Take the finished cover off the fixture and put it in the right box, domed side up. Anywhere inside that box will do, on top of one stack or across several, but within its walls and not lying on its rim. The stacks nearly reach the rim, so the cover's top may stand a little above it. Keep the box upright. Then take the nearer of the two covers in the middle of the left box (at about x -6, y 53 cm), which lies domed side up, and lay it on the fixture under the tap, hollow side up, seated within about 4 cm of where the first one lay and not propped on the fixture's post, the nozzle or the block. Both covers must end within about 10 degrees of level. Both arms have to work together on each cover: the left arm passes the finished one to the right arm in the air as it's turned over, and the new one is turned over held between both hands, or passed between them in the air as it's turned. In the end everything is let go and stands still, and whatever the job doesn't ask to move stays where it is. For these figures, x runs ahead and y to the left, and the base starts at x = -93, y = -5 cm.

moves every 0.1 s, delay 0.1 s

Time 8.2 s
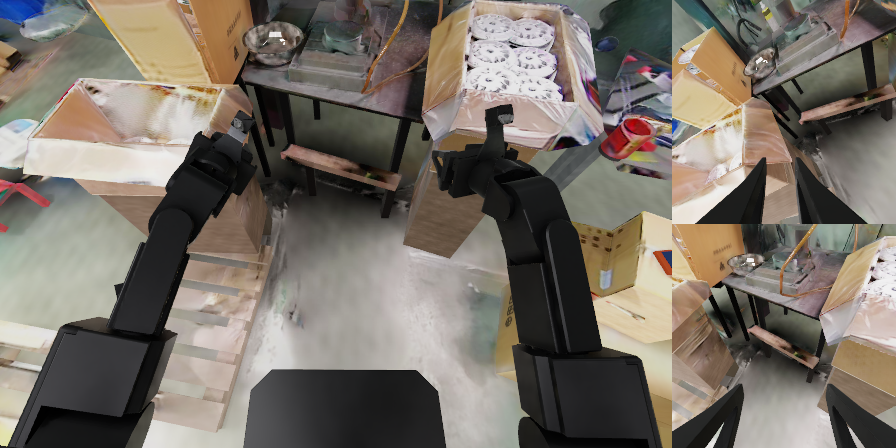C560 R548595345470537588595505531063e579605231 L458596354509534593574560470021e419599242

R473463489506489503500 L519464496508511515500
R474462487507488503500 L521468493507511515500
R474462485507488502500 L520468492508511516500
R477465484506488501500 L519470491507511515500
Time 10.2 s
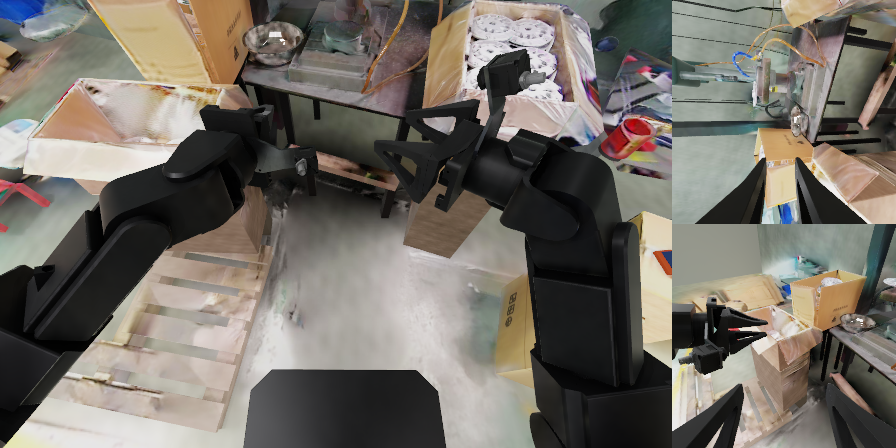C560 R516560316424514563564503577063e583604235 L478571337529522593502597477021e401583255

R495490494503496500500 L503492496502503504500
R496492496502497499500 L502493496502502504500
R496492496502497499500 L502493496502502504500
R495491495503497499500 L503493496502502504500
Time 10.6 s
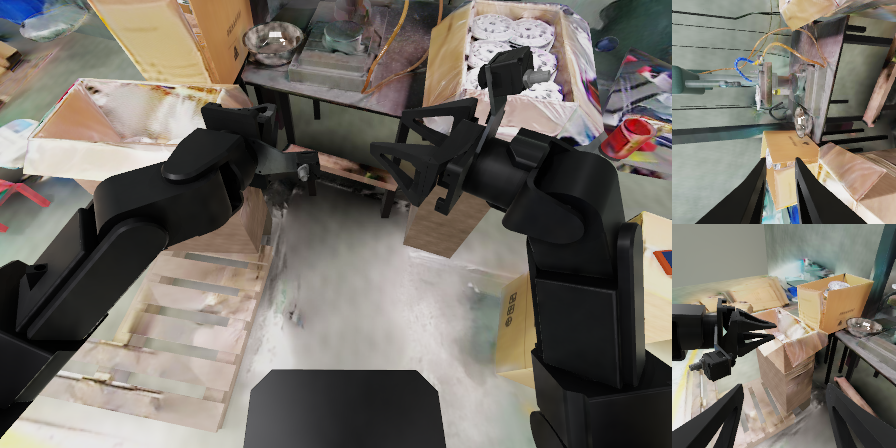C560 R514558314421513560561503579063e584604236 L479570336530522593497598478021e400582256

R497492496502498499500 L501493497502502503500
R498494498 L500494498
R499495500 L500496499
R499496500 L500497499
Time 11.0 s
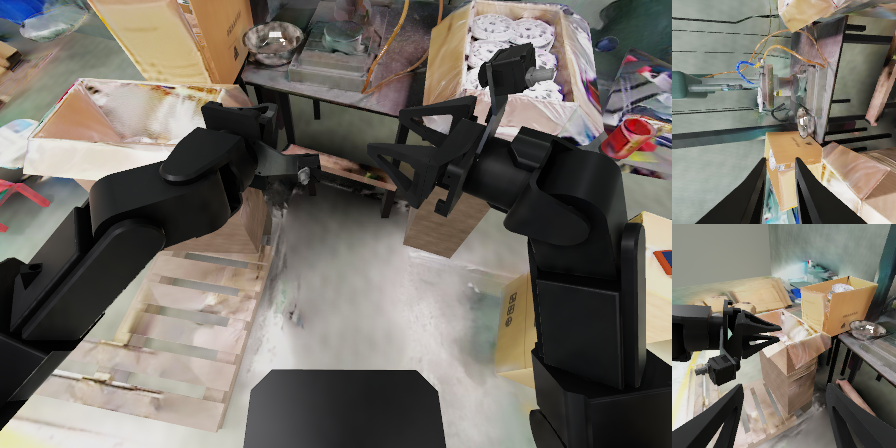C560 R514556313420512559560502580063e584603236 L479569335531521593495598479021e399581257

R499497500 L500496499
R500498500 L500497500
L500497500
hold
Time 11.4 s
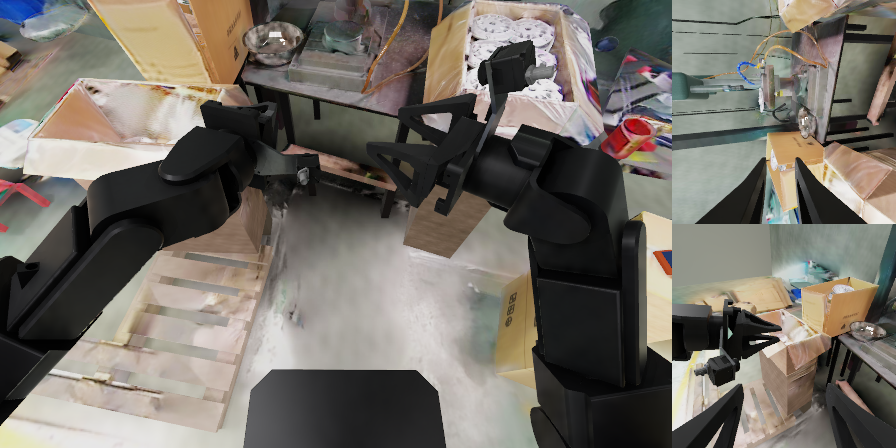C560 R514556313420512559559501580063e584603237 L479569335531521593494598480021e399581257

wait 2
B505500500
B510500500
B515500500
B519500500
B520501500
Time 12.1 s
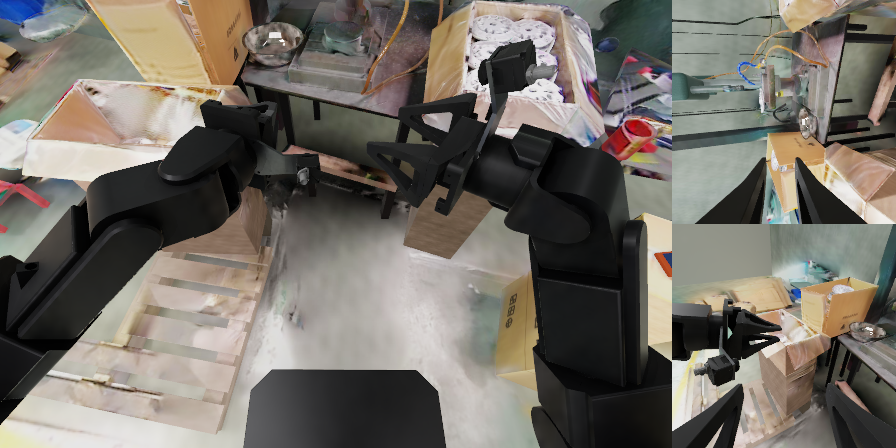C560 R513561318419512557558501582063e585608244 L478574340529521593494598480021e400586260

B520501500
B520501500
B520501500
B520501500
